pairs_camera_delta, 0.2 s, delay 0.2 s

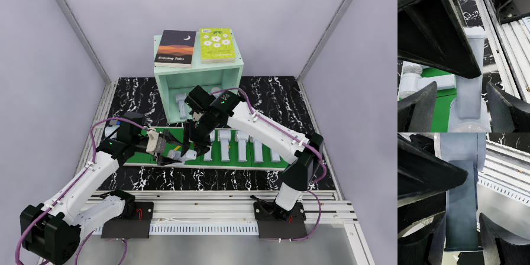R -39 75 666, -50 56 66, 86 27 43, 37. L -64 75 688, 98 19 10, -15 94 -31, 57. Camera 853, -1 -51 -86

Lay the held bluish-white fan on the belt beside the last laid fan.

R: position x=-1 y=-1 z=-5 rotation rx=-0.3 ry=-1.0 rz=+0.3 grip=-37 | L: position x=-2 y=+2 z=-1 rotation rx=-0.5 ry=-0.1 rz=+0.3 grip=+1
